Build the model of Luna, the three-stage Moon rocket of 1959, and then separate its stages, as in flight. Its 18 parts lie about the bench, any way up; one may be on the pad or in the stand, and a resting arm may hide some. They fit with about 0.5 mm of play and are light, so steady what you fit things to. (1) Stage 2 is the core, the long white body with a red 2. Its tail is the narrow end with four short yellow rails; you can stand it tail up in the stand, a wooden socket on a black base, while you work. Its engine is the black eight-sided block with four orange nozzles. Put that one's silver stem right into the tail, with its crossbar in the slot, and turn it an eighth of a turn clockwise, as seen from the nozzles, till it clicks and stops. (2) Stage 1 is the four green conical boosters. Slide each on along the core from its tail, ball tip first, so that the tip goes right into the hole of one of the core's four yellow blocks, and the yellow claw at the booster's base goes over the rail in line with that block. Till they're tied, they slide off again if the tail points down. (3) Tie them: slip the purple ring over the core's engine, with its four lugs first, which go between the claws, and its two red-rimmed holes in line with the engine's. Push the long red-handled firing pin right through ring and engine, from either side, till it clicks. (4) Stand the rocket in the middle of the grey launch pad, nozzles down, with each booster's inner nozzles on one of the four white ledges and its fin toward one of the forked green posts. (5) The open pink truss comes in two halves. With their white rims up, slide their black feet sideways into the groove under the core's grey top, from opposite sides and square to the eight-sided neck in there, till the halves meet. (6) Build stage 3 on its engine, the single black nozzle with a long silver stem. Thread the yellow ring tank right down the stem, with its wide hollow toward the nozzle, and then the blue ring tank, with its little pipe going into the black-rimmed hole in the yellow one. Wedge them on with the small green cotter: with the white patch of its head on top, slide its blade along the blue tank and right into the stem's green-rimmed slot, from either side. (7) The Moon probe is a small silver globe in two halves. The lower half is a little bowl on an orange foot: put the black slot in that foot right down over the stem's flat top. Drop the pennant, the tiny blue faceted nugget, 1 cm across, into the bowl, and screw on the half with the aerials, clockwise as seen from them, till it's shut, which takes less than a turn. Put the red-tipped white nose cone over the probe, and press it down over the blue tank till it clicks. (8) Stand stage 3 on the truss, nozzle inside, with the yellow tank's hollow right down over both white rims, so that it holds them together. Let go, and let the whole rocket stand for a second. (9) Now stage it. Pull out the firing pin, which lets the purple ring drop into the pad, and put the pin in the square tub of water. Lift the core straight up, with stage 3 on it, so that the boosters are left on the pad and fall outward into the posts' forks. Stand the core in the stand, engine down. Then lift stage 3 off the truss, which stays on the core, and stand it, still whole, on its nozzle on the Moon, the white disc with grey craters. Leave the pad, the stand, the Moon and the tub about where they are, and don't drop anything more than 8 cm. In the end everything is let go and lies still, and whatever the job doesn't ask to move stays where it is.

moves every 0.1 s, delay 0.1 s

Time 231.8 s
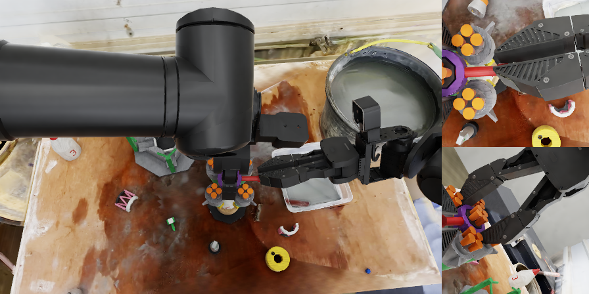C564 R517640302403522486499550587020e627594243 L502644301500600500496500400049e436548274

R502501500500500499507 L499502500
R502501500 L499502500
L499502500
L499502500
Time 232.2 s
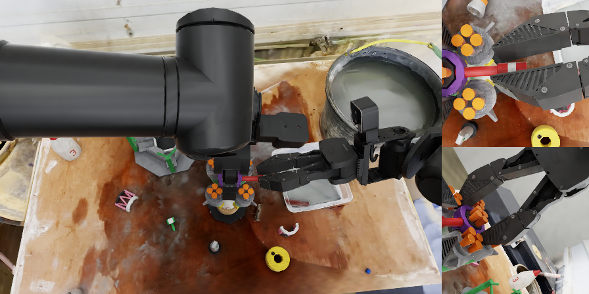C564 R517640302403522486499550586030e627594243 L502644301500600500496500400049e436548274

L499502500
R510493505 L499502500
R519485508 L499502500
R524481512 L499502500
R524482511 L499502500
R514490508 L499502500
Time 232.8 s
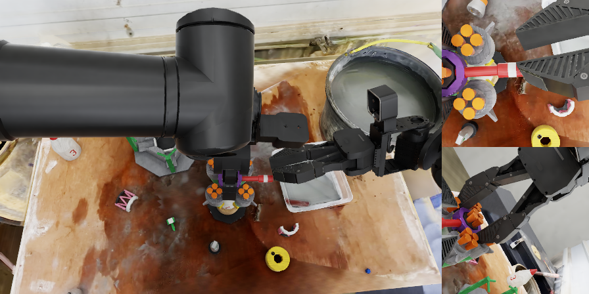C564 R524635305404522485498550586031e628591242 L502644301500600500496500400049e436548274

R504496504 L499502500
L499502500
L499502500
L499502500
L499502500
L499502500
L499502500
L499502500
L499502500
L499502500
L499502500
L499502500
L499502500e506488493
L499502500e512476486
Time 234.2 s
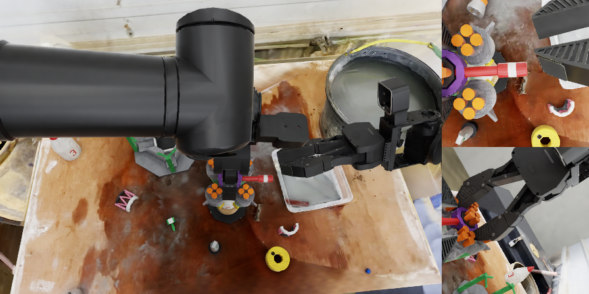C564 R527633307403522486499550587031e628590241 L502644301501600500496500400049e437547274

L498502500e516472482
L497502501e518474481
L496502501e515481485
L496502500
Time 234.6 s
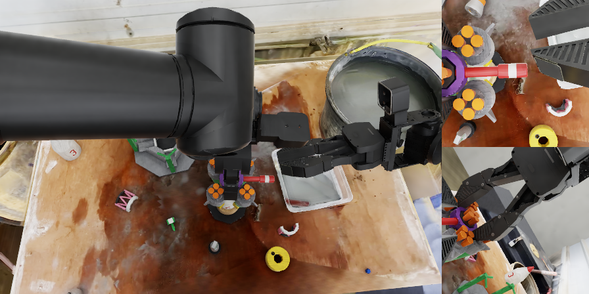C564 R527633307403522486499550587031e628590241 L503644301501600500496500400049e442538268

L498502500
L498502499
L498502499
L499502499
L499502499
L498502499
L498502499
L499502499
L499502499
L499502499
L499502499
L498502499
R498506498500504507540 L499489499
